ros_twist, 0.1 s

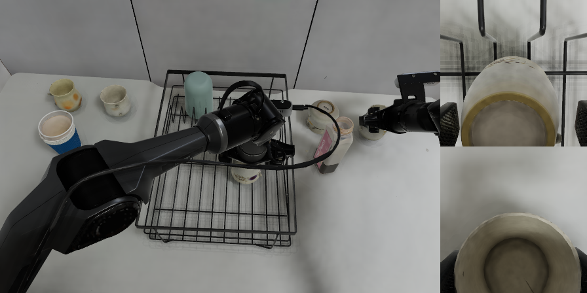R 509 -372 67, 58 13 -80, 16 -99 -4, 63. L 368 -65 79, 23 0 -97, 0 -100 0, 73. Camera 2 -28 686, 55 4 -84, 7 -100 0

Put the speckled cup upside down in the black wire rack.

right_twist: {linear: {x: 0.007, y: 0.069, z: 0.063}, angular: {x: 0.50, y: 0.14, z: -0.12}}
right_gripper: {position: 0.052}
left_twist: {linear: {x: 0.001, y: 0.010, z: 0.135}, angular: {x: -0.26, y: -0.09, z: -0.05}}
left_gripper: {position: 0.073}
